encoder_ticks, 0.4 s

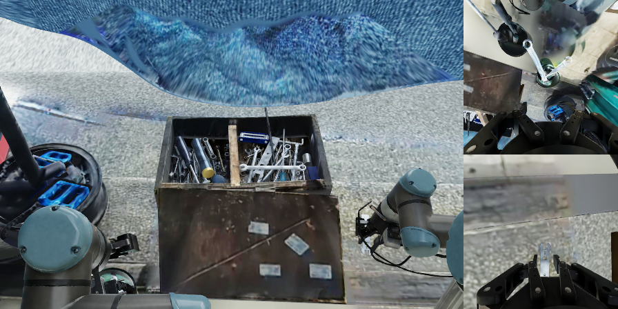R joints 65 -86 139 -148 -81 4, 428 -317 20, 15 10 -98, 46 87 16, 40. L joints 72 -127 113 -102 -82 -16, 368 368 401, 45 -1 -89, 1 100 0, 88. Camera -93 263 1097, 65 -21 -73, -31 -95 0
2791,1066,3625,365,1121,2096,40,2866,606,3329,889,1111,1869,88

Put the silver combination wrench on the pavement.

2796,969,3562,529,1119,2045,21,2866,606,3329,889,1111,1869,88
